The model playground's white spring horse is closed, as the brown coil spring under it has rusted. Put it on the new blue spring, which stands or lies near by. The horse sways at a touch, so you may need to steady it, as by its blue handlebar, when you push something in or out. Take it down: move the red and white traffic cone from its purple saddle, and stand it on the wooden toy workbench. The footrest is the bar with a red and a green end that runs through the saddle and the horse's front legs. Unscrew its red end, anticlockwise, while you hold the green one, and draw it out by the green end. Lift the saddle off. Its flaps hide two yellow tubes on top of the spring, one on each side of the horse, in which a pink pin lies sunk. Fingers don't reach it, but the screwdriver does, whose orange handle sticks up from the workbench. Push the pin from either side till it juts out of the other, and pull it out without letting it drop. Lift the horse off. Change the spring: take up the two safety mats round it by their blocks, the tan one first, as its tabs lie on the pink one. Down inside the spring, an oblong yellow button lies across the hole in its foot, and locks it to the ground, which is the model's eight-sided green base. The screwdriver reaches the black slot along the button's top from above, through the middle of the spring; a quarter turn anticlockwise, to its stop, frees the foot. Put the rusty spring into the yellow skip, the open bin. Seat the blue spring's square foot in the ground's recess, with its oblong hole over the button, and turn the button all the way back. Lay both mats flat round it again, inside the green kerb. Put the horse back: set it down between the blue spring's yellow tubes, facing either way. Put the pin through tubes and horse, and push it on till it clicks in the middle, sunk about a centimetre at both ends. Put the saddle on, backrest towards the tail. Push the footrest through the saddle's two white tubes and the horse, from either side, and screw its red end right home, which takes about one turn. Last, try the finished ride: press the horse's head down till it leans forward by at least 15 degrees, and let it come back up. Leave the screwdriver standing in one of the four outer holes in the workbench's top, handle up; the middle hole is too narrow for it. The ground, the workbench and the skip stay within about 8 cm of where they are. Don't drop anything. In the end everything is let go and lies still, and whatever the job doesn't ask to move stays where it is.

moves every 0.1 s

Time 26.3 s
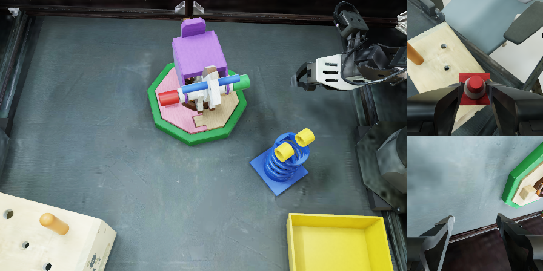C564 R560653357451579538413460472060 L417619267535575444577510563023

L498513497502500503490
L499513500503499504490
L499513500503500504490
L499512501503500503490
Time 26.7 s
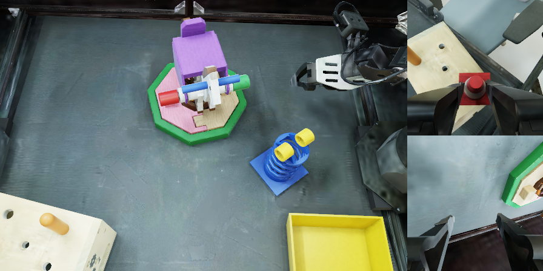C564 R560653357451579538413460472060 L417620266535575444577510563023

L499511501502499503490
L499510501502499503490
L499510501502499503490
L499510501502500503490
